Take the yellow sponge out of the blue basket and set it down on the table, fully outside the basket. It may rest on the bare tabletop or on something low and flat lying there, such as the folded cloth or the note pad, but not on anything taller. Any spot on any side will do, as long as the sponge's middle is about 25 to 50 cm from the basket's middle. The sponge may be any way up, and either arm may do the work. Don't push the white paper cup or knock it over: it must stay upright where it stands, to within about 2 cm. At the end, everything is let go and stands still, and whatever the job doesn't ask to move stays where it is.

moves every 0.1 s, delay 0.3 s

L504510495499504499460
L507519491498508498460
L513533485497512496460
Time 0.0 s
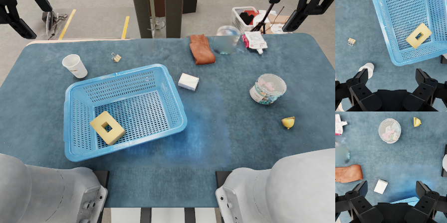C564 R557550329501600500499500400085e554467209 L431551328500600501499501400085e431466210

L515538483496514495466
L517545479496516495475
L518547479496518494484
L519549478495518494494
L518549479495518494500
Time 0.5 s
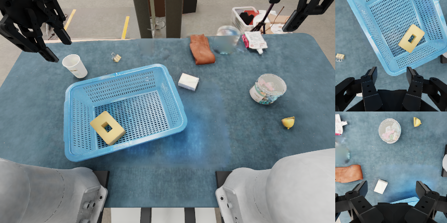C564 R557550329501600500499500400085e554467209 L437567320505600494476495403044e428465212

L517549481495518495500
L517548481495517494500
L514542484496515495500
L512537488497513495500
L508526492498509497500
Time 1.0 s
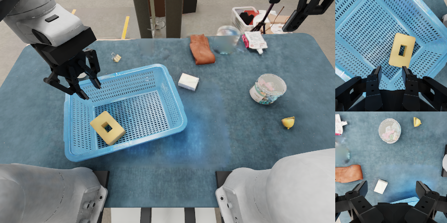C564 R557550329501600500499500400085e554467209 L446593308510598481444490418038e424461225

L505520494498506498500
L502508498499504499500
L501503500
hold
hold
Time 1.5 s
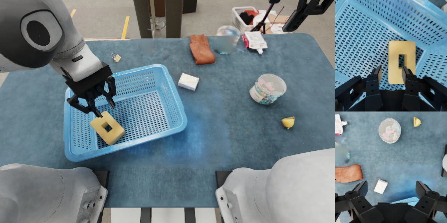C564 R557550329501600500499500400085e554467209 L450606303511596475431489428038e426459241

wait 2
L501509496
L502517493
L503526492501500499500
L504528493
L503525494
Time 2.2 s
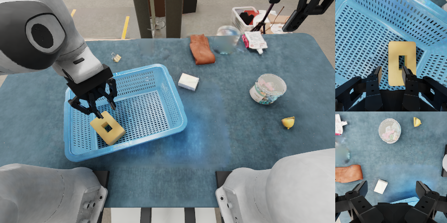C564 R557550329501600500499500400085e554467209 L450609302511596475431489429038e428459246

L503521495
L503514498
L502510499
L501505500500500500462
L501502500500500500462
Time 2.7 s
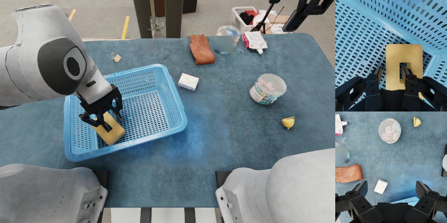C564 R557550329501600500499500400085e554467209 L451621299512596476431490428038e434460260

L500501500500500500466
L499501498500500500475
L499501498500500500484
L499501498500500500486
L499501498500500500486
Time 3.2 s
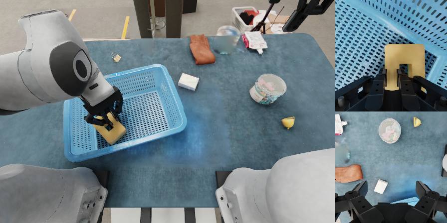C564 R557550329501600500499500400085e554467209 L452622299513596476431491428014e436460263

L499501498500500500486
L499501498
L499501498
L499501498
L499501498
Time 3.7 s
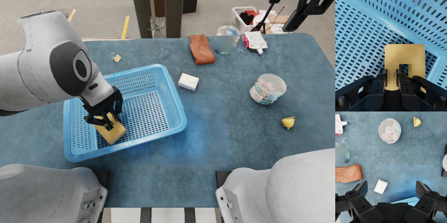C564 R557550329501600500499500400085e554467209 L452622299513596476431492428014e435460261

L499501498
L499501498
L499501498
L499490498
L499479498
L500462500
L500455502
L498448501
L497444500
L485443503
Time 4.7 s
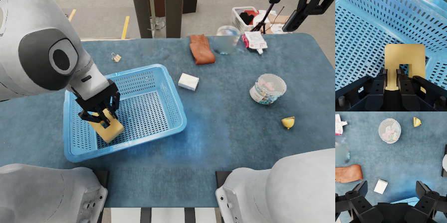C564 R557550329501600500499500400085e554467209 L452610299513596475431491428014e430460243

L474447506
L456466513e501506484
L447480516e503498506
L441495517
L441497517
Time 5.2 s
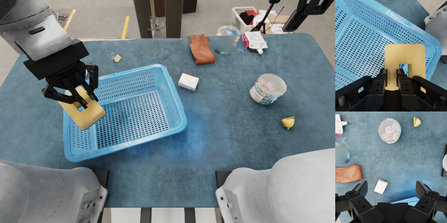C564 R557550329501600500499500400085e554467209 L442584302513596477431492428014e429464215

L442503518
L442508518
L448522516
L452530515
L464543512
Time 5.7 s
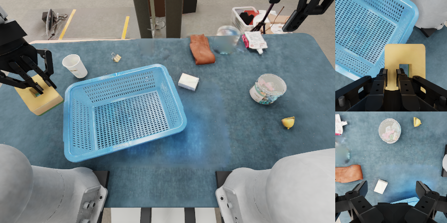C564 R557550329501600500499500400085e554467209 L412585310513596476431492428014e429461228

L471549510
L484550506
L491547505
L497537504
L498531504
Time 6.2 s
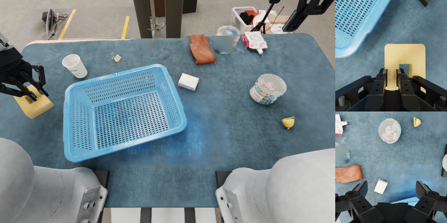C564 R557550329501600500499500400085e554467209 L395607314513596475431491428014e423460257

L499521504
L499515503
L499505503
L499500502
L499500502
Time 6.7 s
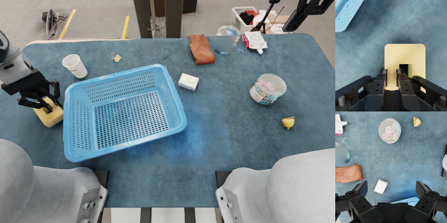C564 R557550329501600500499500400085e554467209 L394623315513596475431491428014e420465275

L499500502
L499500502
L499500502
L499500502
L499500502
L499500502
L499500502
L499500502
L499500502
L499500502
L499500502500500501521
L499499502500500501521
L499499502500500501521
L500498503500500500513
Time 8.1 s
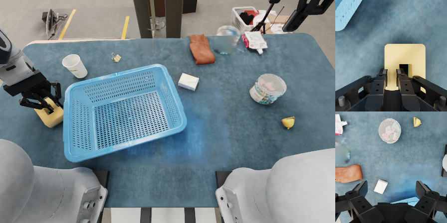C564 R557550329501600500499500400085e554467209 L394623315513596476431491428014e419465276

L499489502
L499479502
L499466501
L499461499
L499463499
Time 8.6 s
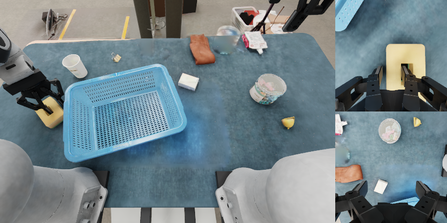C564 R557550329501600500499500400085e554467209 L395620316513596476431491428035e420464272

L498466500
L498475500
L498480500
L498491499
L498496500
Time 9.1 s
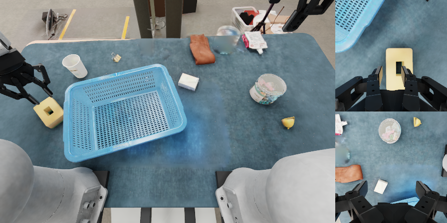C564 R557550329501600500499500400085e554467209 L395602316513596476431491428035e422459256

L498499500
L498499500
L498499500
L498499500
L498499501
L499499501
hold
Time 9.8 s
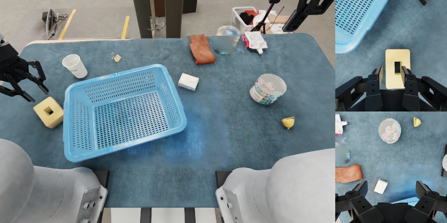C564 R557550329501600500499500400085e554467209 L395600315513596475431491428035e423459252

hold
hold
hold
hold
hold
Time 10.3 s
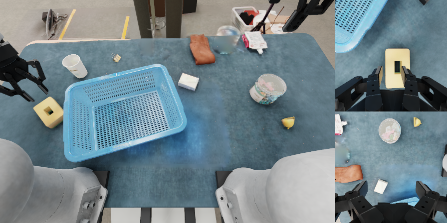C564 R557550329501600500499500400085e554467209 L394600316513596476431491428035e423459252

hold
hold
hold
hold
hold
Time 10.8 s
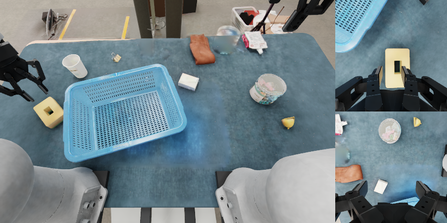C564 R557550329501600500499500400085e554467209 L394600316513596476431491428035e423459252

hold
hold
hold
hold
hold
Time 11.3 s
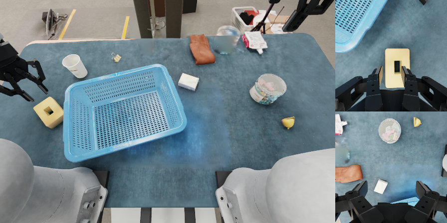C564 R557550329501600500499500400085e554467209 L394600316513596476431491428035e423459252

done
